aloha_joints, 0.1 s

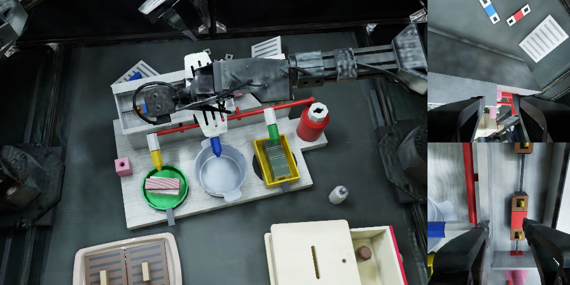R joints -4 21 -13 -22 67 -10, 105 41 167, 36 23 -90, 89 19 41, 34. L joints 43 21 -21 -29 79 -81, 250 31 225, -25 -44 -86, 61 -77 21, 32. Camera -283 18 805, 42 0 -91, -5 -100 -2
[0.746, 0.371, -0.366, -0.501, 1.385, -1.419, 0.51, -0.073, 0.373, -0.230, -0.384, 1.166, -0.172, 0.54]

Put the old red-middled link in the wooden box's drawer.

[0.746, 0.371, -0.366, -0.501, 1.385, -1.419, 0.52, -0.130, 0.347, -0.221, -0.424, 1.146, -0.161, 0.54]
